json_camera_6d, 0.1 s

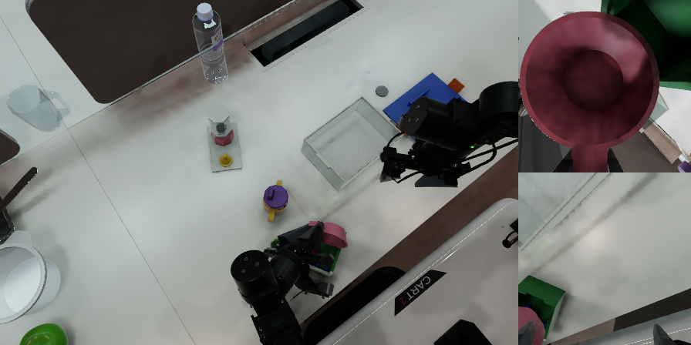R 280 16 678, -20 42 88, 98 14 16, 76. L 110 107 677, 60 -59 54, -61 10 78, 20. Camera 772, 0 -37 -93
{"right": {"position": [0.280, 0.016, 0.678], "rotation": [0.054, -0.896, 0.441, 0.978, 0.137, 0.160], "gripper": 0.076}, "left": {"position": [0.110, 0.107, 0.677], "rotation": [0.516, 0.801, 0.303, -0.614, 0.099, 0.783], "gripper": 0.020}}

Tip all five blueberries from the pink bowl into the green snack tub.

{"right": {"position": [0.280, 0.016, 0.678], "rotation": [0.055, -0.896, 0.440, 0.978, 0.138, 0.158], "gripper": 0.075}, "left": {"position": [0.110, 0.106, 0.675], "rotation": [0.514, 0.800, 0.311, -0.614, 0.089, 0.785], "gripper": 0.007}}
